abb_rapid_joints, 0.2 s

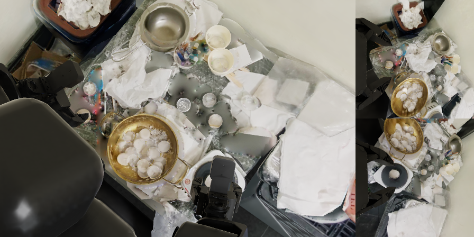R joints 24 -22 15 -133 1 73 15, 273 -181 111, 38 22 -90, 50 -87 0, 68. L joints 40 23 -4 -137 -1 63 -14, 220 223 102, 40 -18 -90, -42 -91 0, 94. Camera 133 -174 1351, 16 14 -98, 64 -77 0
T_ROB_R: MoveAbsJ [23.6,-22.4,14.9,-133.4,1.1,73.4,15.4], vmax, fine, tool0;
T_ROB_R: g_MoveTo 67.8;
T_ROB_L: MoveAbsJ [40.0,22.6,-3.8,-137.4,-0.6,63.4,-13.9], vmax, fine, tool0;
T_ROB_L: g_MoveTo 94.2;

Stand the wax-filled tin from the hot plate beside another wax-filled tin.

T_ROB_R: MoveAbsJ [23.3,-21.3,16.4,-132.0,1.5,72.5,14.3], vmax, fine, tool0;
T_ROB_R: g_MoveTo 56.9;
T_ROB_L: MoveAbsJ [38.1,23.1,-6.2,-134.0,-1.1,64.1,-13.6], vmax, fine, tool0;
T_ROB_L: g_MoveTo 76.9;
